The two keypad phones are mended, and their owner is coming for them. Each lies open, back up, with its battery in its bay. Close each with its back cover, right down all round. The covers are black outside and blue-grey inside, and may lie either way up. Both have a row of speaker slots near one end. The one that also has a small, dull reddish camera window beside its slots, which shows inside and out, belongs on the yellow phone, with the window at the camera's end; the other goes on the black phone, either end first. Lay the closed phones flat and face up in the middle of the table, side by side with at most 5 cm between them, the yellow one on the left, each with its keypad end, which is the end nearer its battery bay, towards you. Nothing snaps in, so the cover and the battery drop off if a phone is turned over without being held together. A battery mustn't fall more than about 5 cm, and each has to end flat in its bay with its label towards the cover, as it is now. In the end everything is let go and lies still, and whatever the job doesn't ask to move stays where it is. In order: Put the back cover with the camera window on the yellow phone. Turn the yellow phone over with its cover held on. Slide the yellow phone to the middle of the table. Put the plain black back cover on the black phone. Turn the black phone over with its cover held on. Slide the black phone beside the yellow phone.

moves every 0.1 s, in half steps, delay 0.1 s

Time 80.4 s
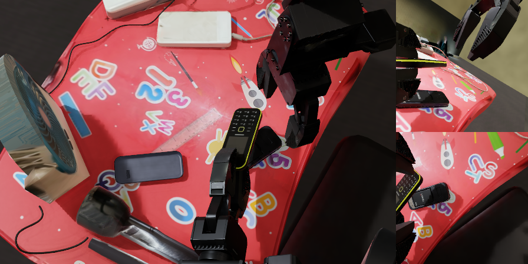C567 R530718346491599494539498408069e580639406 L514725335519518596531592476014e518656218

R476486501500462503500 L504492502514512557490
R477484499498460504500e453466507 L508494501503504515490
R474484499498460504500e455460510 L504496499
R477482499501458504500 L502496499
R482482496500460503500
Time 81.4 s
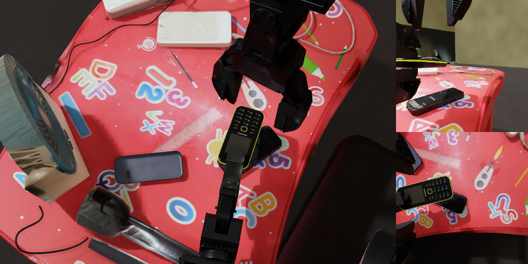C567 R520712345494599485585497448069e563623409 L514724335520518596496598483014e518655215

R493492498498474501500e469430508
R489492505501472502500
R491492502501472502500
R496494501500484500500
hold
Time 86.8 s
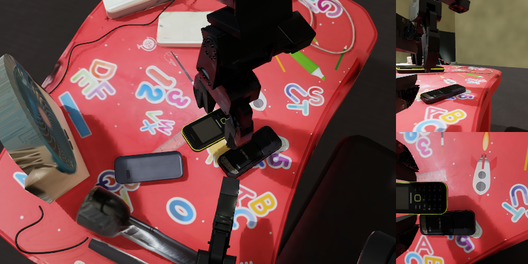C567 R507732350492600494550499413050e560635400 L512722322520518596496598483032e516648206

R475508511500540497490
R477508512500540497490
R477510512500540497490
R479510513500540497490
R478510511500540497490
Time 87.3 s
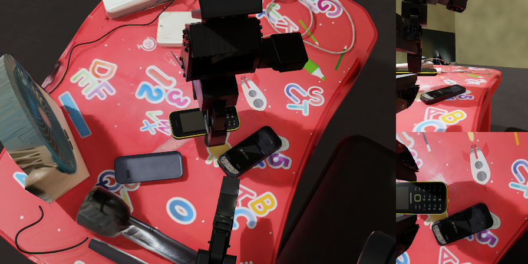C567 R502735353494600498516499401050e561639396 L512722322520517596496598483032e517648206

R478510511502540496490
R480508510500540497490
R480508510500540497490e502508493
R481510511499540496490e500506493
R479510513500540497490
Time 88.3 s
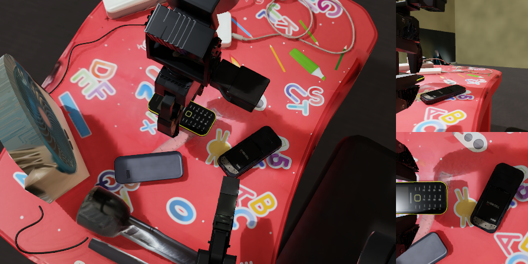C567 R493740359499600500452500412050e562645391 L512722322520517596496598483032e517648206

R497518502500506500490
R498516501500506500490
R499516498
R499510498
R499510498
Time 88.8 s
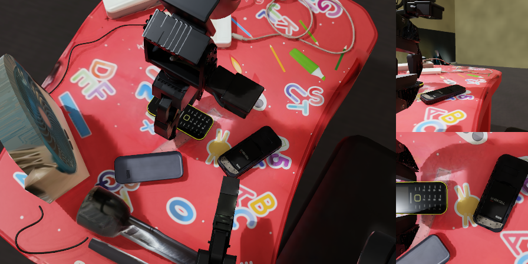C567 R493745359500600500448500414050e561646388 L512722322520517596496598483032e517648206

R498512497
R499510498
R499504498500502500514
R502504499500502500509
R502502499500500500507
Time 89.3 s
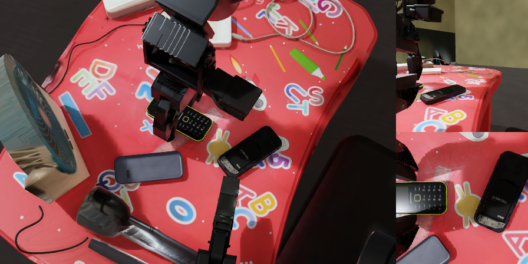C567 R492746359500600500448500415054e561646388 L512722322520517596496598483032e517648206

hold
hold
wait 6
R500470500499502498500
R502440499499504498500
R496424501497506500500
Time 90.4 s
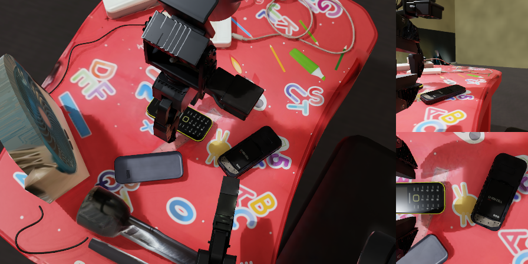C567 R493743359501600500447500415058e561646388 L512722322520517596496598483032e517648206

R494454499
R500472500492514493500 L492504506486494505508
R508474501487526485500 L484508512473488510508
R505476504484532485500 L482504513468486514511
R508486501484532485500 L482504513469486515507
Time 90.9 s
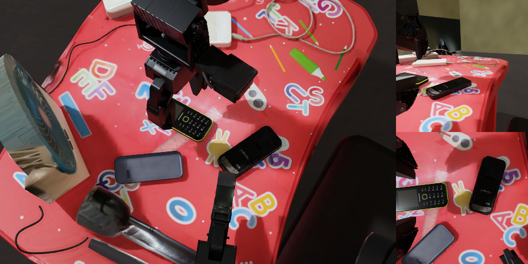C567 R494732358508599491437498423058e563645391 L509724324513531594493595470038e518646204

R511492502484532482505 L483502515471486514509
R510492503484532482500 L483504515469486512506
R508492501484532485505 L483502515469488512508
R509492498484532485500 L483502517471488514506
R512492499481532487500e513496515 L480502517471486514508
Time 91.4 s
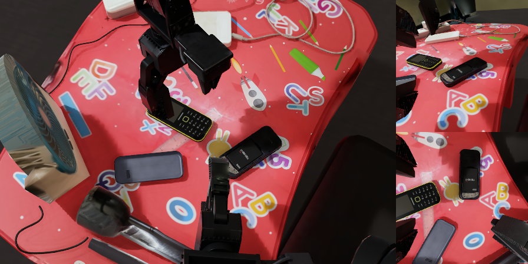C567 R496729357517595473418499443063e564646391 L504726327496558581487580442050e521646202

R510492503478532491500e521496522 L486502518471486514506
R512494509480530490500 L484502519469486512506
R510490500478532491500 L484502522470486510500
R511492502478532491500 L482500523470488507500
R511492502477532492500 L482500523469488505500
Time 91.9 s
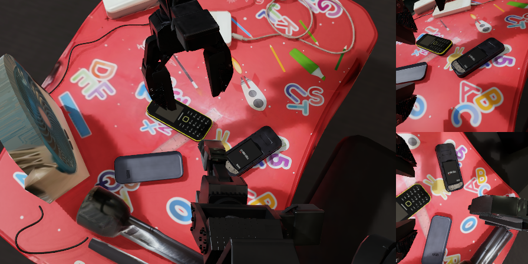C567 R499726356515586451405498468063e570647394 L500728330480578559489558419058e526654211

R509492498477532492500 L479500523468486506500
R511492502480532493500 L481502521466486505500
R510490500478530497500 L481504521468488504500
R510490500476530501500 L478504521469488505500
R511492502477532502500 L477504519466486505500
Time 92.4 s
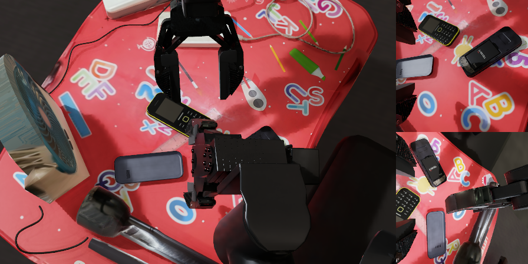C567 R501724355502573431400499496063e580650396 L495729333471591529499530405058e527664231

R511492502477532502500 L481504521466486505500
R512490499477532502500 L479504523466488505500
R510492500477532502500 L480506520466488505500
R513492501477530502500 L483500515481492504500e471496558
R513492501477530502500 L493498508494498502500e470494517
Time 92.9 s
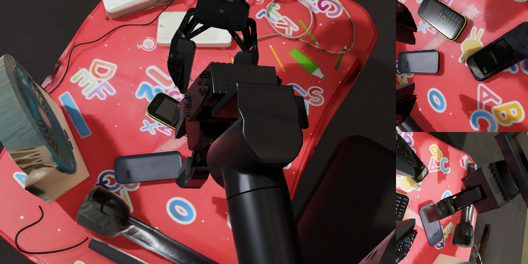C567 R502721355479556420403498524063e595653395 L491731337467594498510502401058e526667253

R511490502478530507500 L495502496
R513492501480530510500 L498502497
R514492502481530511500 L498502497
R514492502479530513500 L498502497
R514492502478530511500 Le478496497
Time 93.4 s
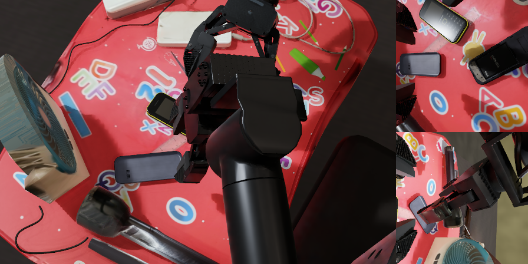C567 R504718355453537420413497550063e608655391 L490731338466594497510500401058e523667255

R514496502480532510500 Le475494496
R512494499478532511500
R513494498478530511500
R513496501483530515500
R512494503486532518500
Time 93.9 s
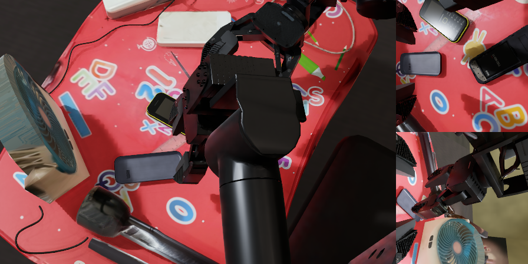C567 R506715355429516431430499572063e618658381 L490731338466594496510500400058e520666255

R512494503486532518500 Le480494497
R514496502486532518500 Le478494497
R512496503487532519500
R512498503489532518500
R512498503487530517500
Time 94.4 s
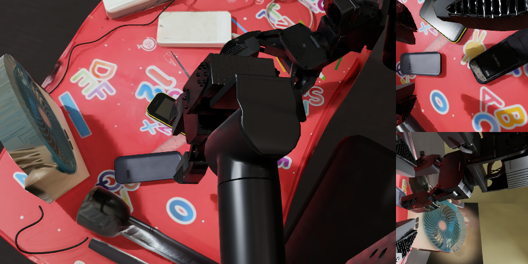C567 R508711355412494453453497588063e620663367 L490731338466594496510500401058e518666255

R514498505486530518500
R508502504492518509500
R501508502497506500500 Le486496498
R500502507 Le486496498
R502502503
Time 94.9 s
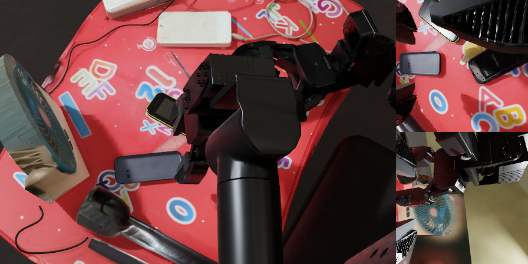C567 R510710355407483469468500595063e616666357 L490731338466594496510500401058e517665255

R502502503
R501502504
hold
hold
hold
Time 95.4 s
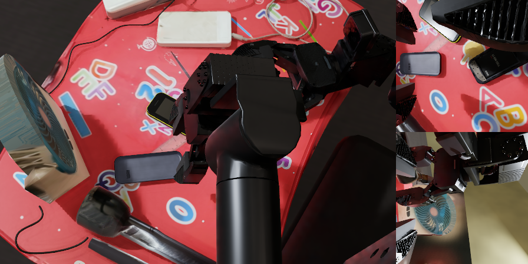C567 R510710355407483469468501595063e616666357 L490731338466594496510500401058e516665255

hold
R516508525 L494518499
R529514546 L490532500
R529518550 L490534500
R524514539 L491526502
R514508522 L497514502
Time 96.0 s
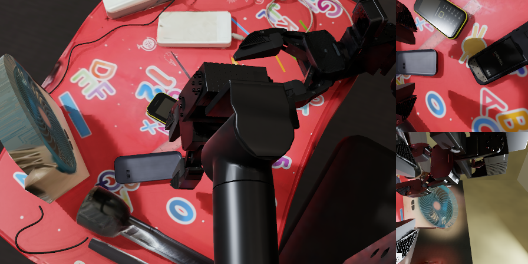C567 R515713363407483469468501595063e614666359 L488736337466594496510499401058e516665255

R503504508 L497518502
L494522505e485494506
L493522500e482494506
L491516502
Re497498512 L494516502
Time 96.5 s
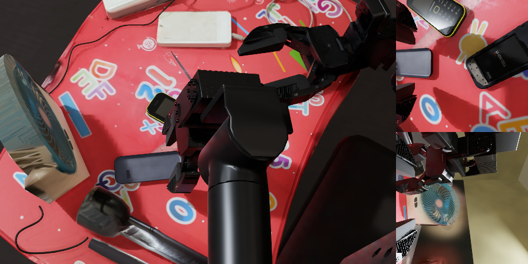C567 R517714365406483469468501595063e613666361 L487741337466594496510500401058e514664256

Re497498512 L497512502
R500502493 L498510504
L498510504
L497512502
L498508504502500499480e488496504
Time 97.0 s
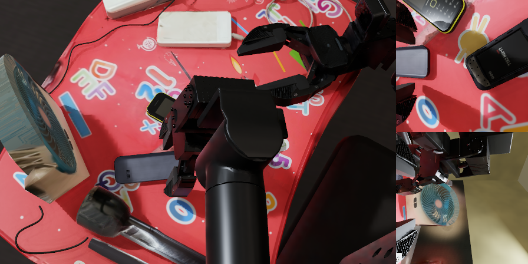C567 R516714365407483469468500595063e613666362 L485745337466594496510499401058e514664257

L501502504502500499480e487496502
L497498502501500502484
L500500500501500502490
L501500502500500500490
L501500502500502500490
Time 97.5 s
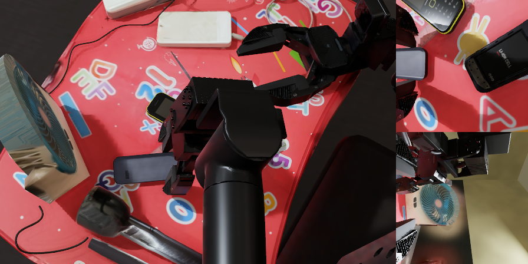C567 R516714365407483469468501595063e612666362 L485746337466594496511500401050e512664257

hold
hold
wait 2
L502470503502498493490
L506440505503498488490
L500440510505498489490
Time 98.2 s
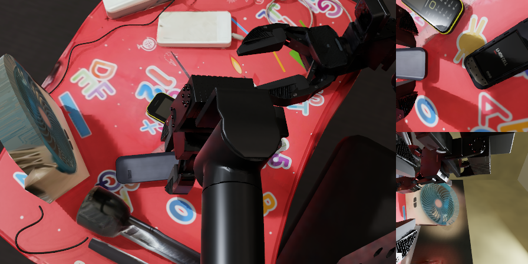C567 R516714365407483469468501595063e612666362 L487742337470595496510500401050e511663256

L502454513506496481490
L511462512506494468490
L506460515510494466490e462482498
L506462515508494467490e459480498
R498498494 L503462515508494467490
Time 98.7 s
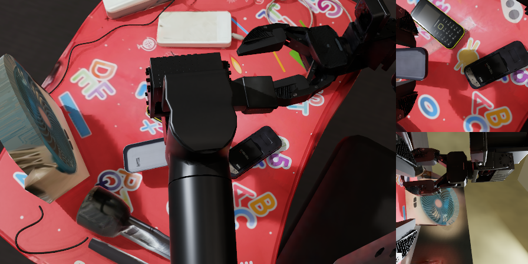C567 R516714365407483469468501595063e613666362 L490732340494600501514502401050e506661255

R495496489 L507462517508494467490
R493496483 L505464514507494465490
R493496483 L508464514507494465490e468480504
R493496483 L506462515508494467490e464478502
R493496483 L505464514508494467490
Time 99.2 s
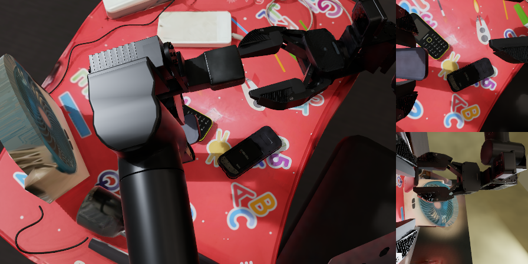C567 R514713363406483469469500595063e613666362 L494723344525596509519504402050e499657256

R493496483 L508466514507494465490
R493496483 L508464514507494465490
R494496482 L510462517508494464490e472480506
R491496482e503498508 L510462517508494464490e469476505
R491496482e502498509 L505466511506494468490
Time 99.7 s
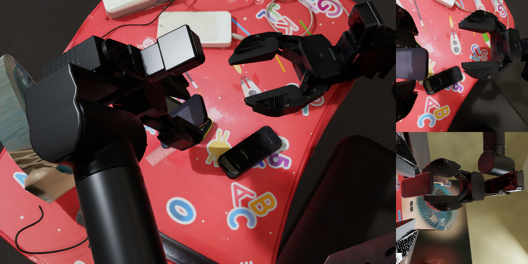C567 R512712360406483470469500595063e615666361 L498713348554582517525504403050e494654258

R492494479 L509466513507494465490
R491494482 L512468513506496468490
R493496488 L508472514505496474490e481482511
R496498488 L507476512506496478490e475480506
R498498491 L498490501502498489490
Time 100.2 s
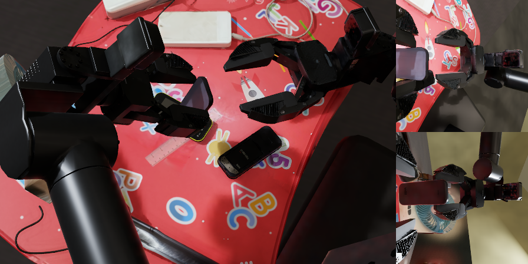C567 R511711356406483469469500595063e615665362 L501705351574563524530502404050e491651260

R499500496 L501492502500500490490
L504486505502500489490
L506484508505498486490e488488507
L505484506504498485490e485486503
Re497498510 L501490502501498487490
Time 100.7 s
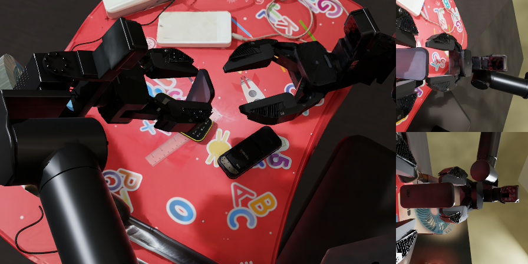C567 R510711356406483469469500595063e615665362 L502702352580554527531501405050e489649261

Re497498512 L502492503501498492490
L502494503
Le494494502
Le494494502
hold
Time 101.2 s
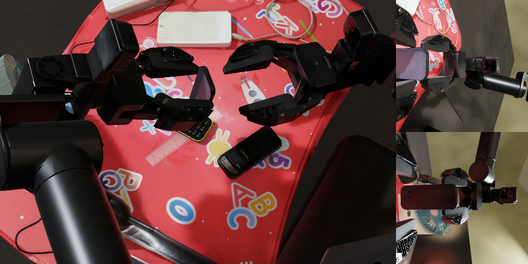C567 R510711355407483469468501595063e615665363 L503701353582550528532500405050e488648262

hold
hold
hold
hold
hold
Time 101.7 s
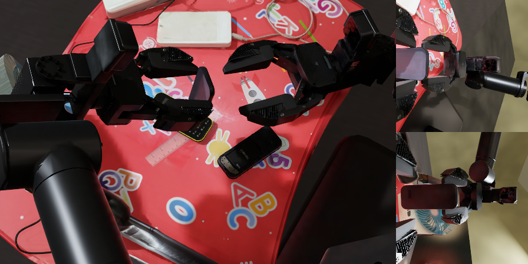C567 R510711355407483469468501595063e615665363 L503701353582550528532500405050e487648262

hold
R480496493
R465494486503500500500
R458490484
R465492489
R472494493
R478494494
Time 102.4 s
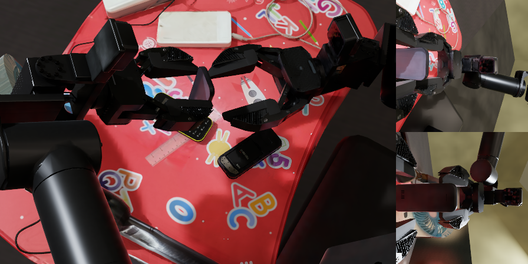C567 R503710353407483468468499595063e612666363 L503701353582550528532500405050e487648262

R481494494
R482494493
R488496494
R489496495e489500513
R486496495e488500514
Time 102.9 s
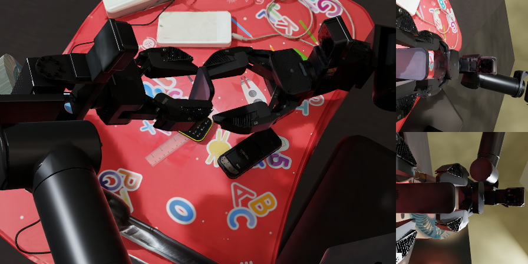C567 R500709352406483469469499595063e611666363 L503701353582550528532500405050e487648262

R488498491
R492500493500498500475
R496500498500500500475
R498500497500500500480
R498498497500500500489
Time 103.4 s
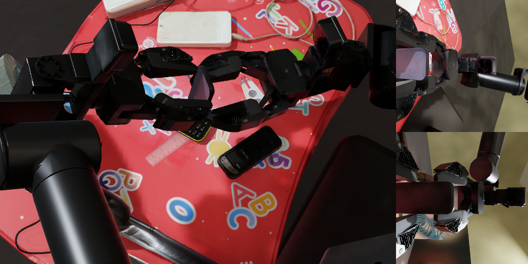C567 R498709351407483468468499595051e609666364 L502701353582550528532500405050e487648262

R499498498500500500489
R499498498498500501489
hold
hold
hold
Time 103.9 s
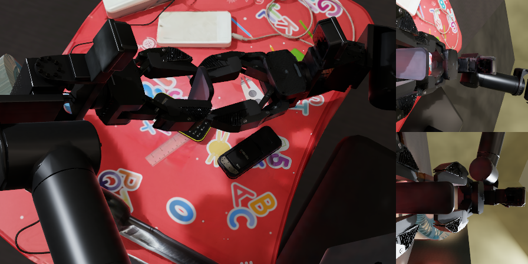C567 R498709351407483469468499595050e609666364 L502701353582550528532500405050e487648262

hold
L500500500500502500514
L500500500500502500513
L500500500500500500511
L500500500498500501505
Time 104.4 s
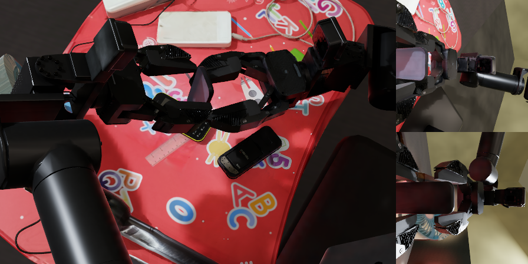C567 R498709351407483469468499595050e609666364 L503701353583549527531500405059e487648262

hold
hold
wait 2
L474486492
L450470482
L457476489
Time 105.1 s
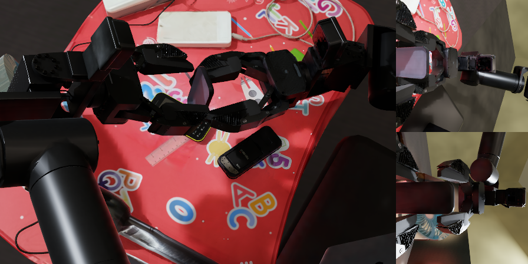C567 R498709351407483469468499595051e610666365 L500699351583550526530499405062e486647262

R509498496507498485490 L457476489
R521496492512496472490 L451468484e470468497
R523484491507496482490 L457474492e469466495
R519478481504494482490 L493498488497488490500
R525490487509494471490 L526514481495478476500
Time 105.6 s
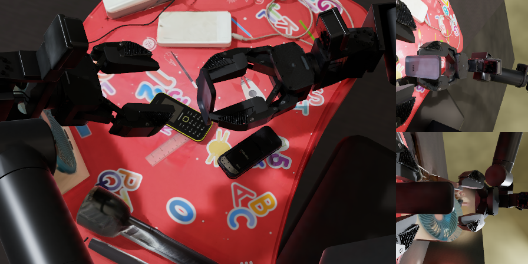C567 R500709350406499467467499594050e624659373 L490693349582549529533500406062e481642261

R532488486514492468490 L532522472495474469500
R529486482514492468490 L531518475495474469500
R530490483514492468490 L532516476496474471500
R530490483512492469490 L532516476496474471500
R528494484515492469490 L533516474495474469500e524514445
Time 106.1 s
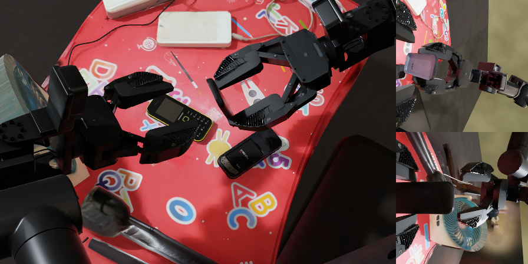C567 R508709348412531463461499592050e636646388 L497697344584530546551486415062e487647247

R527498485515492469490 L531516475495476469500e527512445
R527502485515494469490 L533520474493476470500
R526502488518494470490 L535518477493474470500
R526506488518492470490 L533516474495474469495
R525508487515492469490 L531516475496474471495
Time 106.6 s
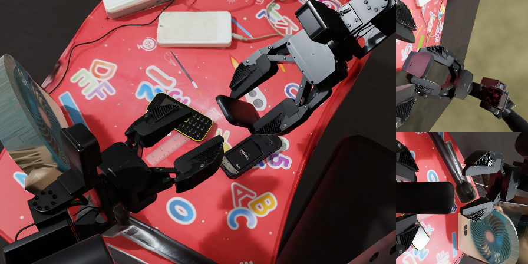C567 R516712345428560465456499590050e634640395 L504701338576511564563467430062e494651234

R525512487515494469490 L531518475496474471494
R525514487518494470490 L531516475495474469500
R523518488518492470490 L532518476495476469500
R523520488518492470490 L532518476496476471500
R523524491519492471490 L531516475496474471500
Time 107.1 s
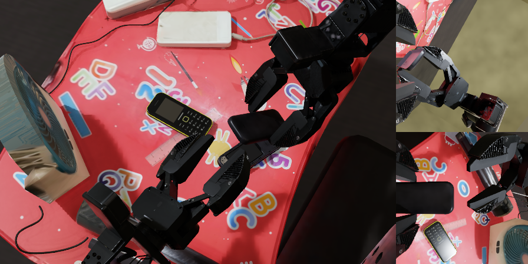C567 R524718343452583473451500587050e622648394 L511705333560496580566448447056e505654224

R523528488519492471490 L531516475495474469500
R526534491520494470490 L531518475495474469500
R527536490519494469490 L531518475495474469500
R524542509524494468490e371480537 L529516476494476472494
R523542511525494469490e378484520 L525512484496480478494
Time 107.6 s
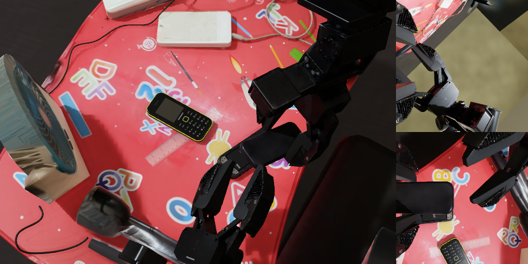C567 R531725338474595482446501584050e603656391 L518709327538487591561429464055e517655216

R521538515524494472490e399490505 L521508487497484482495
R511526515515496484490e439488505 L510504493499490488500
R507522510509498488490 L508504494500492490500e528502494
R511518505507498490490 L506502495500490490500e528502494
R510518500507498490490 L511508492497492490500
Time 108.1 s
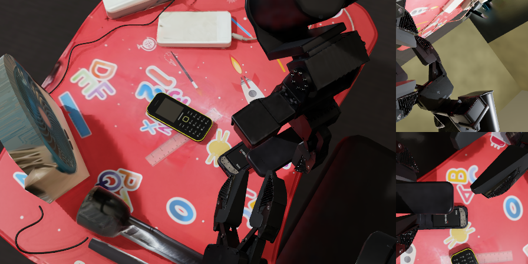C567 R534732339491599494444500583050e585653393 L522711324526484595555421472050e524655213

R511516502507498490490e461482511 L507506492498492491500
R510514500507498492490e459476518 L506502495498492491500
R509514508510496493490 L508504494498492491500
R512514506507498492490 L506502495500494493500
R504508502 L503502498499496496500
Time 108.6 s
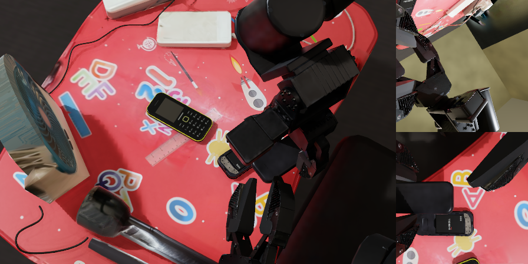C567 R536735338499600499443500582050e577651393 L524712323519484597551417476050e528655211

R502504503e486488508
Re487488509
R501500504
R502500503
hold
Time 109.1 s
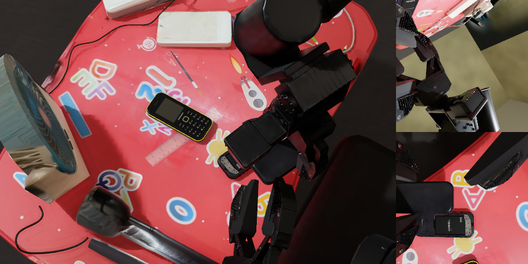C567 R537736338500600500443500582050e575649394 L524712322518484597550416477050e530655211

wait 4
R479510515490498497506 L510506493499490488500
R455518533482498496500 L518512484497480480500
R451508538487502499500 L525512484497486482500
R453508534486502498500e470448540 L523512483496486481495
R449514532480500497500e460436544 L520512483496480478495
R452512545490500500500 L524512485497484482500
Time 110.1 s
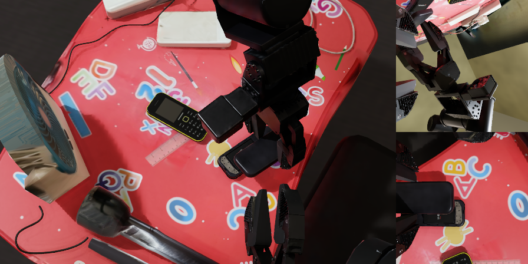C567 R528739343503599484442515580050e572644399 L527714319501485599540409486048e537654209

R481512524 L524514482497484480500
R498516504 L522516479495478474500
R502518499 L534520475495476469500
R499518496 L534520475496474471500
R499512488e488496497 L533526478494474472495
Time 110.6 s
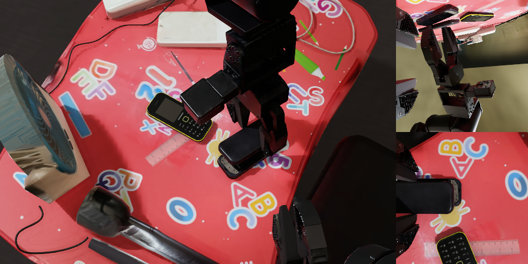C567 R523743348503598481442517580050e568639402 L533718314480490597521402494046e549653208

R498504484e485496496 L538534477494474472495
R495500486 L537550483496482478500
R496500488 L536562491498488484500
R496500488 L528562497496490488500
R497500490 L525562504498494494500e522528563
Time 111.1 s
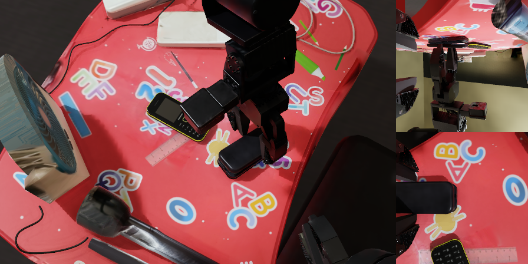C567 R524744345503598481442517580050e566639400 L541729310461499592502400500041e560654215

R497500490 L524562505
R497500490 L513556508
R497500490e489494498 L509546508
R497500492e488492501 L506530505
R495502496506500505500 L501514502
